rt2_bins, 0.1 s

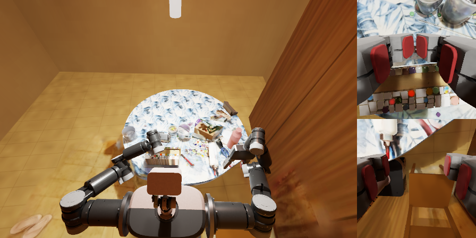R 340 -415 169, 1 3 -100, 1 -100 -3, 105. L 550 82 150, 44 -5 -90, -12 -99 0, 13. Camera -126 -46 1246, 63 1 -77, 2 -100 0

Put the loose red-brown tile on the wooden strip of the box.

0 128 128 128 128 128 128 0 127 126 129 128 128 128 224
